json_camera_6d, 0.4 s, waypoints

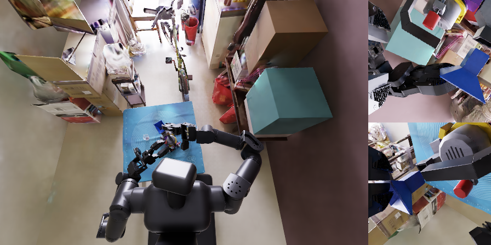R -134 22 1067, -73 -15 67, -68 24 -69, 4. L -116 143 998, 79 -58 18, -33 -65 -68, 50. Camera 1341, -1 -35 -94
{"right": {"position": [-0.134, 0.022, 1.067], "rotation": [0.058, 0.959, 0.278, -0.683, 0.241, -0.689], "gripper": 0.004}, "left": {"position": [-0.116, 0.143, 0.998], "rotation": [-0.517, -0.481, 0.708, -0.326, -0.655, -0.682], "gripper": 0.050}}

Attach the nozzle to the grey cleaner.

{"right": {"position": [-0.134, 0.024, 1.075], "rotation": [0.081, 0.956, 0.282, -0.697, 0.257, -0.670], "gripper": 0.000}, "left": {"position": [-0.116, 0.143, 0.998], "rotation": [-0.517, -0.481, 0.708, -0.326, -0.655, -0.682], "gripper": 0.051}}
